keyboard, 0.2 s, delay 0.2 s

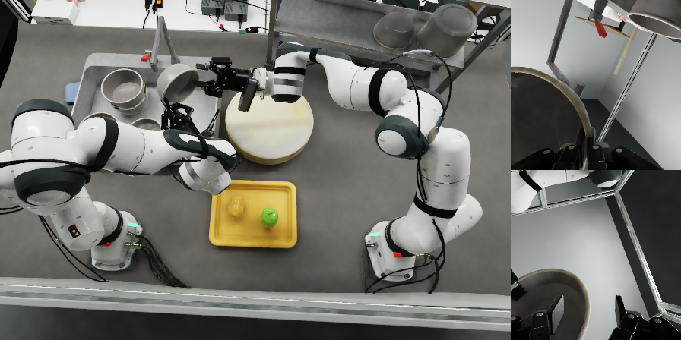R -171 800 617, -92 -36 -14, 30 -89 33, 60. L -287 891 577, -57 -18 80, -79 39 -47, 8. Camera 1220, 1 94 35, 100 -1 0

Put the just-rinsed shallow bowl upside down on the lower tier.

R> a2 L> x7
